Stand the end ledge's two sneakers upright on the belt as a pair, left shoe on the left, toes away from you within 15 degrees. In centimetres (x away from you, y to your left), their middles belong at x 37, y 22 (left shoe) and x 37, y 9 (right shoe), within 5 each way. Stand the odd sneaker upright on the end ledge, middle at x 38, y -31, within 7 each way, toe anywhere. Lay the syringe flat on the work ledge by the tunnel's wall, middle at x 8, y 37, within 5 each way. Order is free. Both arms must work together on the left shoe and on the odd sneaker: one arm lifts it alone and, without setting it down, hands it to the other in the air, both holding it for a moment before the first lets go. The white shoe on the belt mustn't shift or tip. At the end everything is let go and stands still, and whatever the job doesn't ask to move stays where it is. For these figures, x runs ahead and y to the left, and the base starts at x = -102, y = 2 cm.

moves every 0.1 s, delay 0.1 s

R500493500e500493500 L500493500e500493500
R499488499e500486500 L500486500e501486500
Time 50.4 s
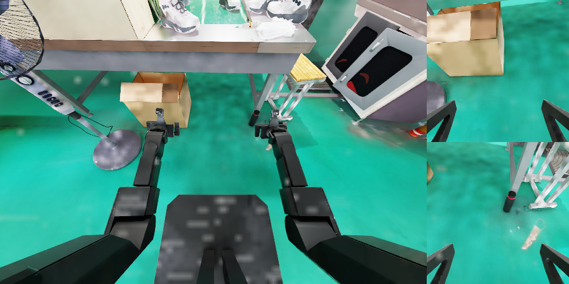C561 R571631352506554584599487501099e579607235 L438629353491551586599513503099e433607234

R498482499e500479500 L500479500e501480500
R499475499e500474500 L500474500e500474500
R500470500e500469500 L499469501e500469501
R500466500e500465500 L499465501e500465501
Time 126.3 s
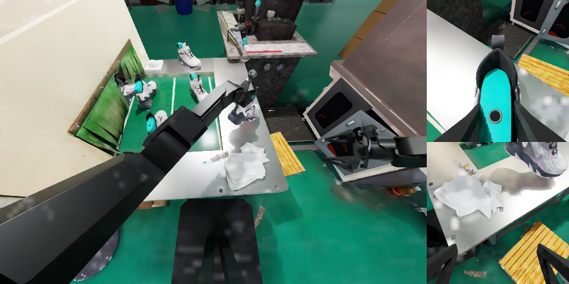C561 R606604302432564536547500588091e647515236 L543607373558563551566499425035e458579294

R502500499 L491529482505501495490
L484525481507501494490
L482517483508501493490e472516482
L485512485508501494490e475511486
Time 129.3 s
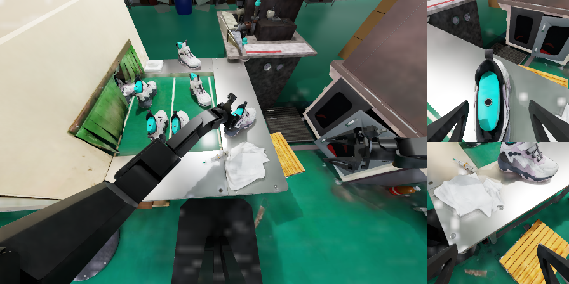C561 R607604301433564536547500588091e647515236 L527610354570542558564501423069e435592274

L457508456493503507500
L458524456492503509500
L458532456491503510500
L459534455490503511500
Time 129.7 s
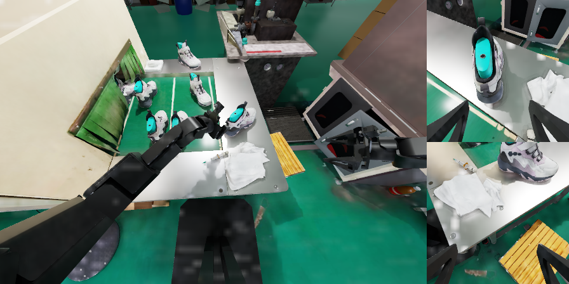C561 R607604301433564536547500588091e647515236 L512613337568553551559501420069e419593263

L459534455490503512500
L460533453491504511500
L462532455491504511500
L462532458491503511500e475491472
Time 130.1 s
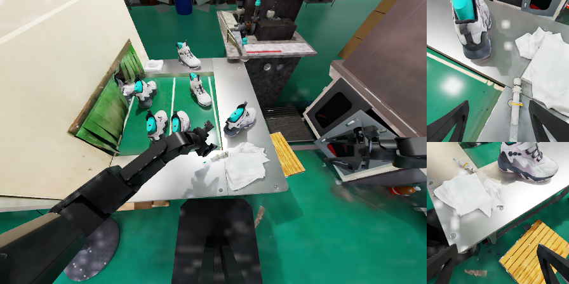C561 R607604301433564536547500588091e647515236 L498624319562567540553502415069e406590252

L472524470493502508500e483494478
L478519480495500506500
L484510496498498504500
L488506501499498503500
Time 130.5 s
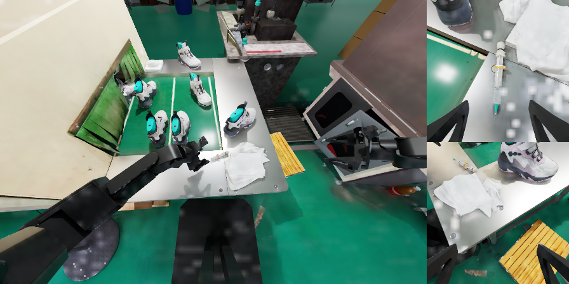C561 R607604301433564536547500588091e647515236 L491631306558575532549499413069e400588245

L491506502499498502500
L491506503499497502500
L490507503498497502500
L491507502498498502500
L492506502499498502500
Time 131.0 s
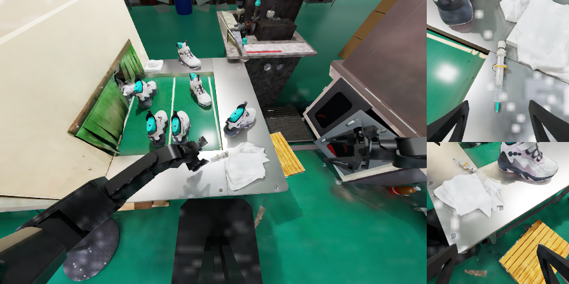C561 R607604301433564536547500588091e647515236 L490631306558575532549500413069e399588245

L493505502
L495504501
L497502501
hold
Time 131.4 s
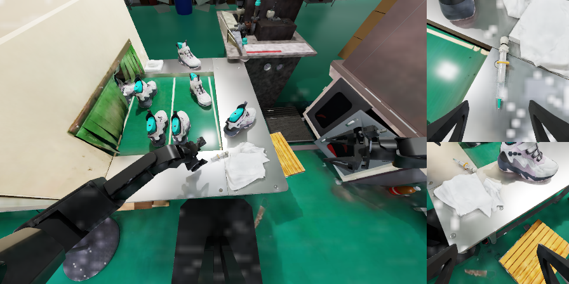C561 R607604301433565536548500588091e647515236 L489632306557576532550500413069e399588244

hold
hold
L505508502500503500480
L511516504500505500480
L519526508499507500490
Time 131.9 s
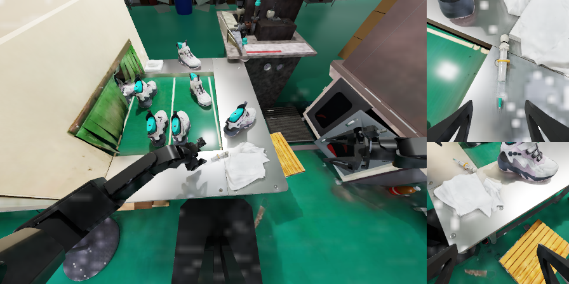C561 R607604301433565536548500588091e647515236 L488635307556577531548500413054e400588245

L530528511500509499500
L530527512500506499500
L525526509499503499500
L520520507
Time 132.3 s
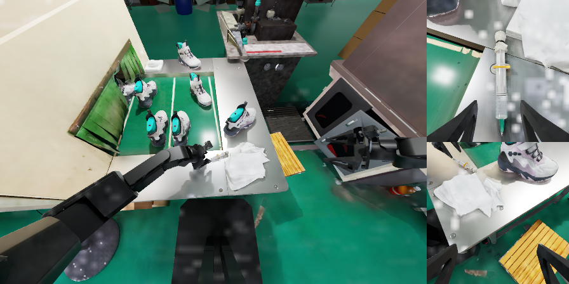C561 R607604301433565536548500588091e647515236 L495646310559576527541501409049e406591251

L520515507
L518508506
L516504505
L512500503
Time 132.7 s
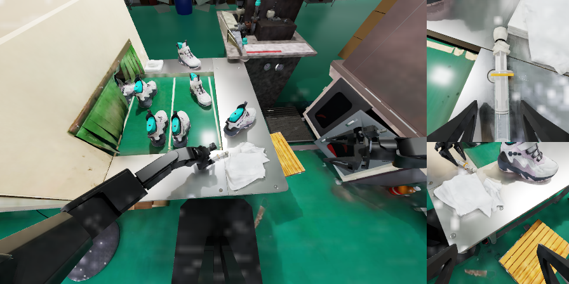C561 R607604301433565536548500588091e647515236 L499653312558577526541500409049e412593254

L510497503
L510495502
L510495502
L510495502
L510495502
